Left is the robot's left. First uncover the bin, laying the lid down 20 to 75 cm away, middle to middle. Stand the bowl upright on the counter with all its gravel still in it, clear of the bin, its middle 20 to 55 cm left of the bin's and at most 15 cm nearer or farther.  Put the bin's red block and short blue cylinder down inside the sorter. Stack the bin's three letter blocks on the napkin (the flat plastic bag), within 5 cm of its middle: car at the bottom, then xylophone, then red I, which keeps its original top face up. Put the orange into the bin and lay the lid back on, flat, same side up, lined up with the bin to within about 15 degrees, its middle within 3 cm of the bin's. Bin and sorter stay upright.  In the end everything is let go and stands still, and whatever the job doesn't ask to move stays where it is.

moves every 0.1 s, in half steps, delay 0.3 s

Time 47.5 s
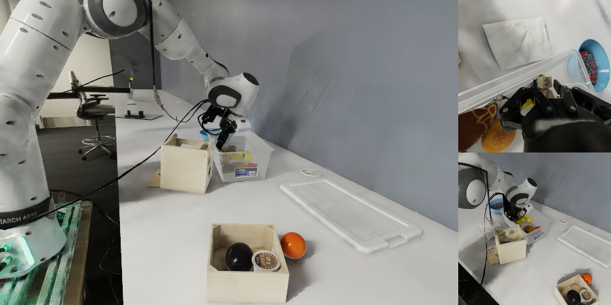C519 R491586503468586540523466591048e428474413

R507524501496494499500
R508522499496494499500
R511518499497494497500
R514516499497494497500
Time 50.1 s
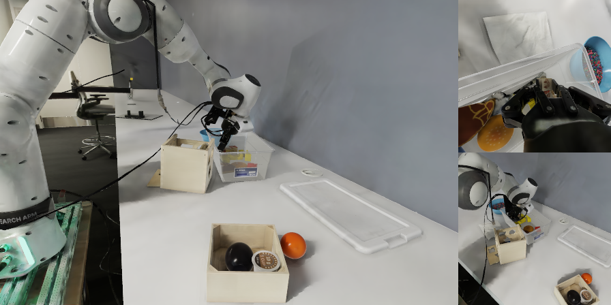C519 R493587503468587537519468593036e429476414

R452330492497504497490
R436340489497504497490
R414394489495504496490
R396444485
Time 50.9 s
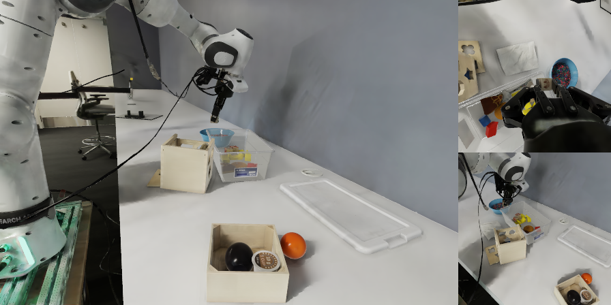C519 R485553505471589536517468593036e416463407

R409556482499506494490
R410558483502504494490
R413556486502506494490
R425556485504506495490
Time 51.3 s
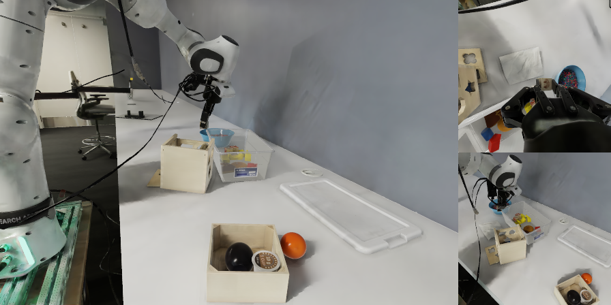C519 R473562504473590533516470594035e410460405

R439548486504506498490
R450540488506504499490
R460530488507504498490
R468522492507504498490
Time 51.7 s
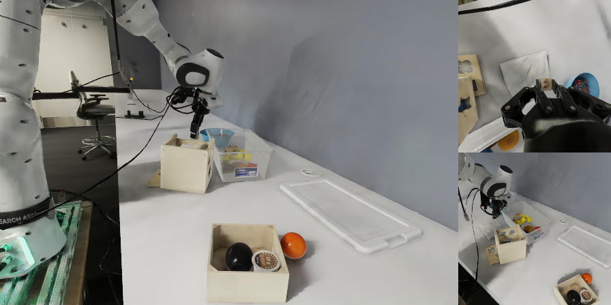C519 R465572503475591532516471595035e408459405

R473516496507504498490
R477512497506504499490
R480510499506504499490
R484510500506502499490
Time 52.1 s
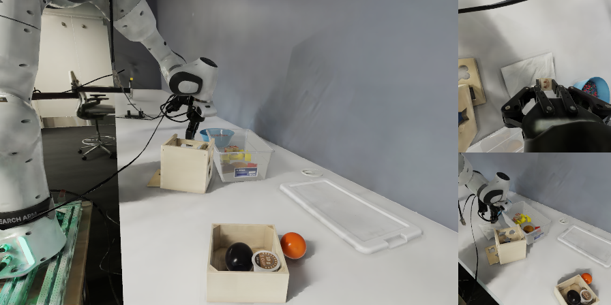C519 R461579502476592532516471594035e407459406

R484512500506502499490
R483514502506502499490
R483510502506504499490
R485504503506504499490
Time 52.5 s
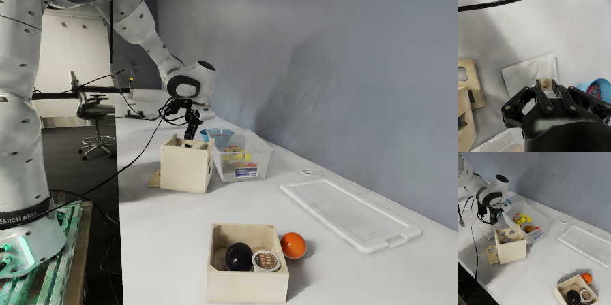C519 R460582501476592532515471595035e408459406

R486498501506504499490
R486494501507504501490
R487492500507504501490
R487492500506504499490
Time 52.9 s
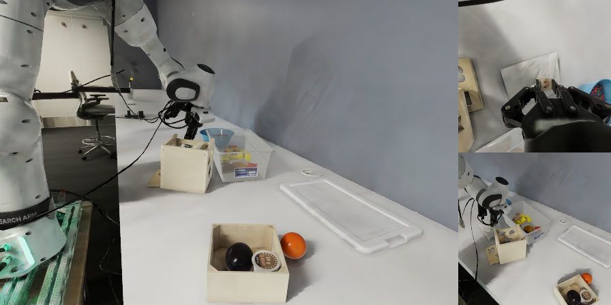C519 R460584501477592532515471595035e408460407

R487492497
R489490494
R494488492
R498490493
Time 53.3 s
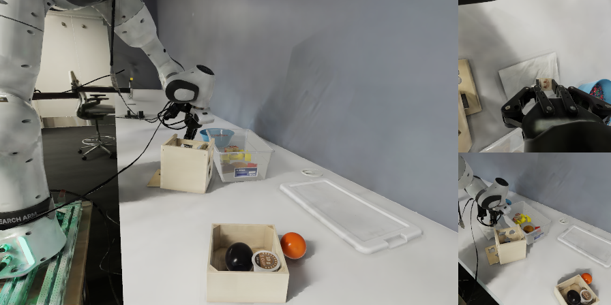C519 R459585502477591533517470594035e408460407

R502492494
R503498497
hold
R499504502
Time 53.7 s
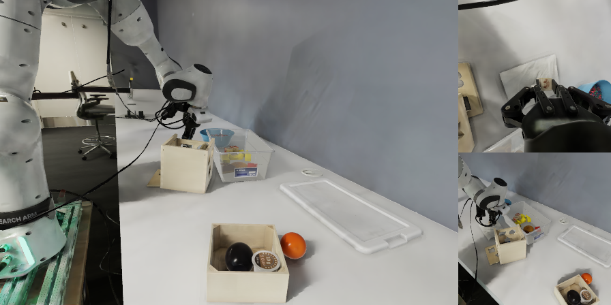C519 R458583502478591534517469593035e407459406

R499504502
R500502503
R500502503
R500502503
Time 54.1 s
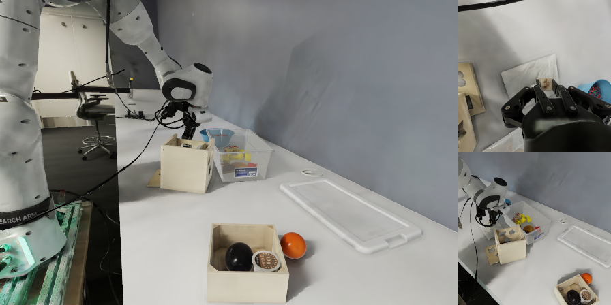C519 R458583501478591535517469593035e407459405

R500502503
R502502504
R503502503
R503502503
R503502503
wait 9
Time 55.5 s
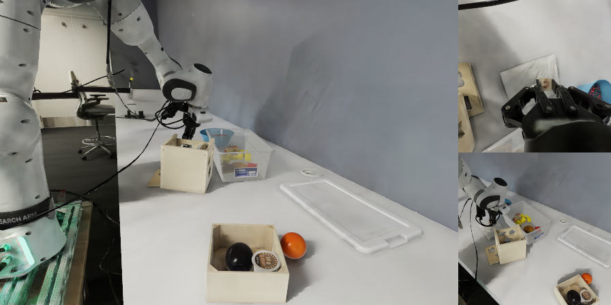C519 R458583502478591535517469593035e407459406

R498512499
R498524499499498502490
R498528499
R500530500
R502526501
R505520504
R505512504
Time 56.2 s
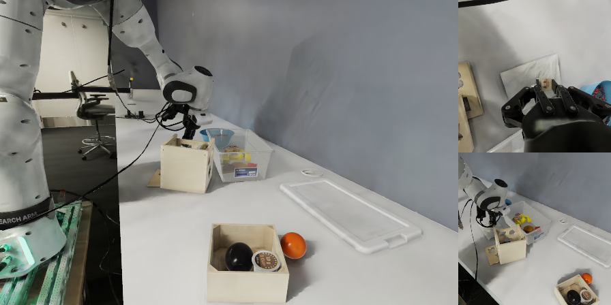C519 R457586501476591533517470594035e408460407

R505506507
R505502507503502497514
R503502505
R503502505503502497511
